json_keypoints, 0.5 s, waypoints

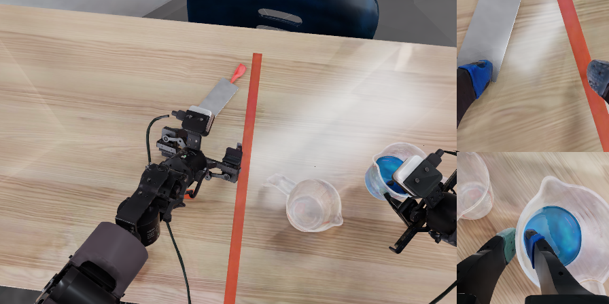R 314 -225 129, 44 49 -76, 81 -57 10, 6. L 399 69 23, 67 -31 -67, -26 -95 18, 91. Camera 141 9 763, 30 4 -95, 13 -99 0
{"right": {"points": [261.7, -283.8, 220.2, 303.5, -218.0, 128.1, 324.6, -232.8, 130.7]}, "left": {"points": [318.6, 106.2, 103.4, 385.1, 16.5, 32.7, 413.4, 121.7, 12.6]}}

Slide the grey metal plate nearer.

{"right": {"points": [261.6, -283.7, 220.2, 306.0, -219.4, 128.5, 322.3, -230.8, 130.6]}, "left": {"points": [281.9, 113.1, 101.8, 346.6, 25.0, 27.2, 372.7, 131.4, 7.4]}}
